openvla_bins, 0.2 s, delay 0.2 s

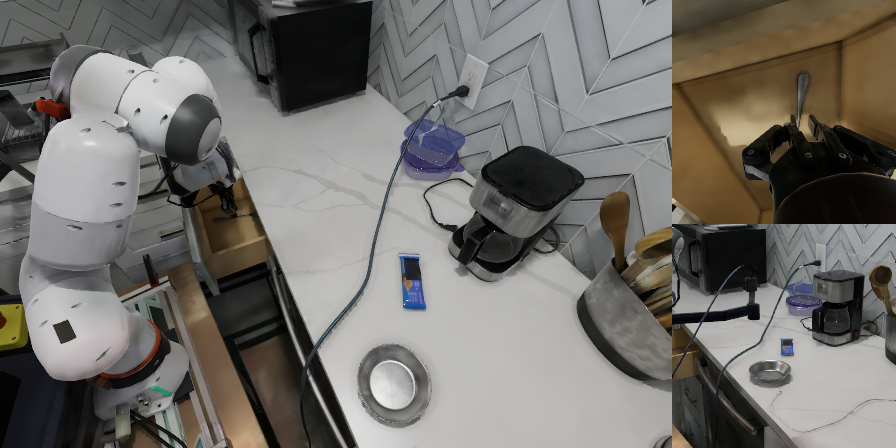R -355 -43 1108, 8 64 77, -21 -74 64, 24. Camera 651, 0 -65 -76

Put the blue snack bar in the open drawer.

143 125 85 97 123 113 72
